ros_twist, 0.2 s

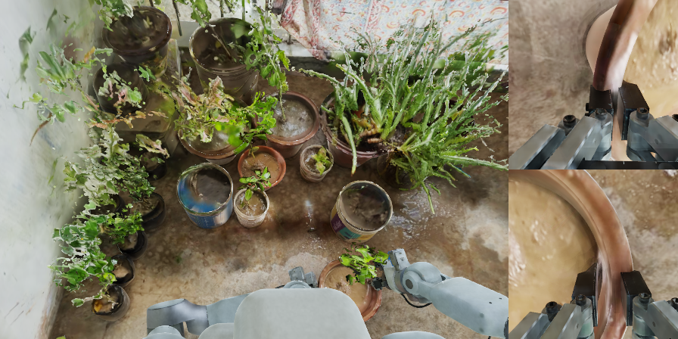R 264 -370 132, 15 17 -97, 27 -95 -12, 17. L 215 -202 129, 12 -43 -89, 25 -86 45, 5. Camera 33 55 1463, 45 -2 -89, -2 -100 1

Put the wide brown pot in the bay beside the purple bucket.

right_twist: {linear: {x: -0.006, y: 0.001, z: 0.047}, angular: {x: 0.00, y: 0.00, z: 0.00}}
right_gripper: {position: 0.000}
left_twist: {linear: {x: -0.007, y: 0.000, z: 0.046}, angular: {x: 0.00, y: 0.01, z: 0.00}}
left_gripper: {position: 0.000}
